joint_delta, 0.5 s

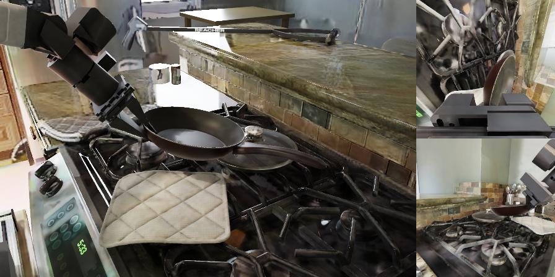R joints 23 76 58 -36 20 -64, 336 37 160, 65 -10 -76, 74 -14 65, 12. Camera 136 -523 445, 45 77 -45, 86 -50 0

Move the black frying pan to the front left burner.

R656587601396668723488
